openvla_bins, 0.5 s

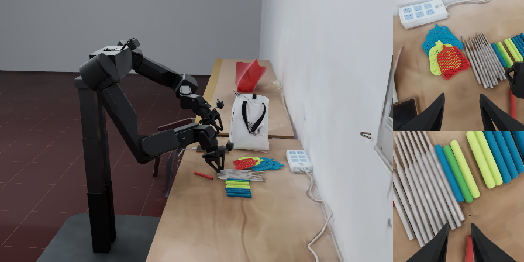R 104 167 1788, 36 92 13, -49 31 -81, 29. L 107 -4 1905, 63 78 -4, -43 30 -85, 45. Camera 821, 0 -94 -34

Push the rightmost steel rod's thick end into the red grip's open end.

183 135 119 124 95 113 53 115 154 115 127 135 129 116
